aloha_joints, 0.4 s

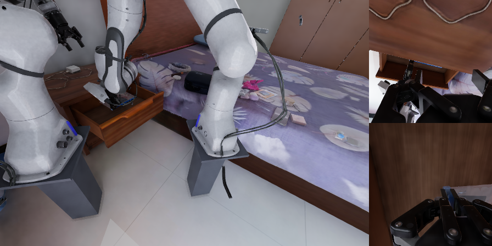R joints 61 45 -8 -121 -12 177 112, 353 169 274, 19 11 -98, 70 69 21, 12. L joints 28 26 -19 -102 -15 110 131, 576 336 526, -21 -42 -88, 90 -43 -1, 88. Camera -445 -26 814, 73 -24 -64, -22 -97 11
[0.495, 0.455, -0.330, -1.786, -0.254, 1.913, 2.291, 0.99, 1.072, 0.792, -0.136, -2.112, -0.201, 3.095, 1.960, 0.14]

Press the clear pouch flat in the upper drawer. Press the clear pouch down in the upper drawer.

[0.501, 0.451, -0.336, -1.797, -0.262, 1.918, 2.292, 1.00, 1.024, 0.963, -0.105, -1.963, -0.194, 3.117, 1.936, 0.00]
